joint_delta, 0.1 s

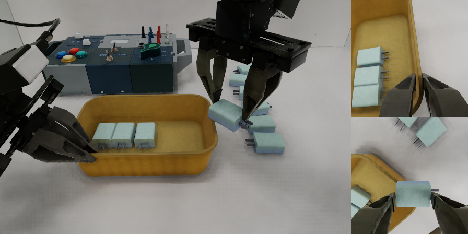R joints 52 1 40 -2 49 99, 189 -81 118, -1 -1 -100, -73 -68 1, 47. L joints -9 20 74 73 -50 16, 144 126 59, 3 -73 -69, -99 9 -13, 7. Camera -101 -9 310, 80 2 -60, 1 -100 -2

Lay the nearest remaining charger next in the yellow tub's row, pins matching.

R514539433495516621490 L500500500500500500493
